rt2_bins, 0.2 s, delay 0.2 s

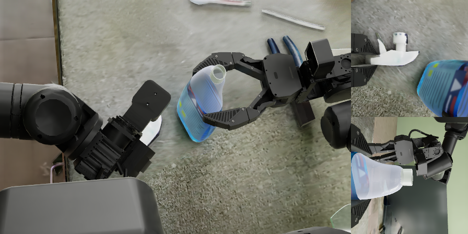R 371 -240 124, -8 99 -14, 100 9 0, 79. L 304 -126 22, 23 -18 -96, -70 -71 -4, 18. Camera -4 -4 1056, 34 -19 -92, -13 -98 15

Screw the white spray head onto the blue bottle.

0 129 128 129 128 128 120 165 128 133 134 124 130 131 255
